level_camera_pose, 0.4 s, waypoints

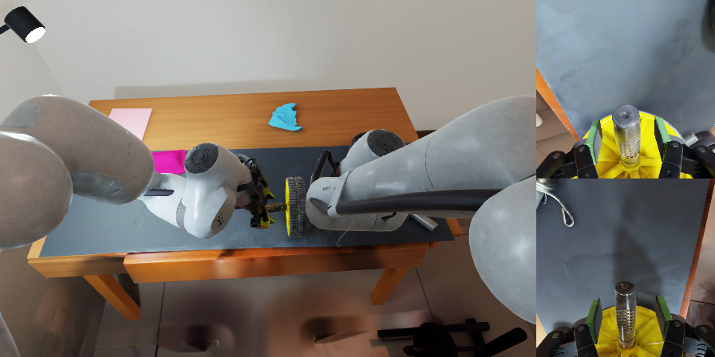R 161 769 525, -12 96 27, 5 28 -96, 64. L -3 790 529, 36 90 26, -1 -28 96, 63. Camera 859, -1 78 63, 100 1 0
R540692381488596527505528404064 L499697382536590526499472596063

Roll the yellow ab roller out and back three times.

R538696383489595528503529404064 L495695382520594529497471596062
